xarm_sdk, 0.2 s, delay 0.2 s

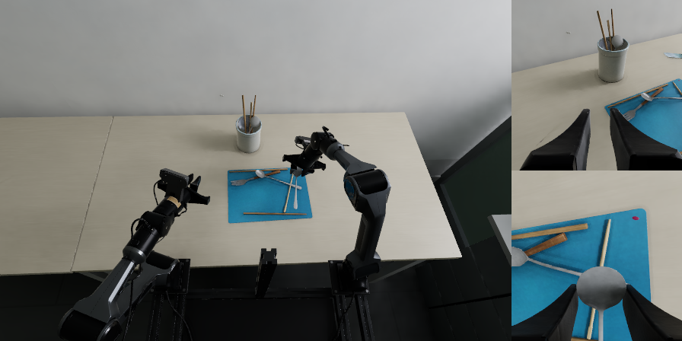R 375 -148 82, 1 21 -98, -11 -97 -21, 40. L 247 214 245, 86 -31 -42, -34 -94 0, 18. Camera -188 39 1046, 51 -2 -86, 0 -100 2
right.set_servo_cartesian([375.3, -147.7, 82.3, -167.9, 0.9, -6.2])
right.set_gripper_position(345)
left.set_servo_cartesian([247.1, 214.1, 245.5, 179.7, -65.4, -19.4])
left.set_gripper_position(156)

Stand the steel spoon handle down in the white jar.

right.set_servo_cartesian([376.6, -148.6, 87.5, -168.2, 0.7, -6.2])
right.set_gripper_position(0)
left.set_servo_cartesian([247.2, 214.2, 245.3, 179.7, -65.4, -19.5])
left.set_gripper_position(161)
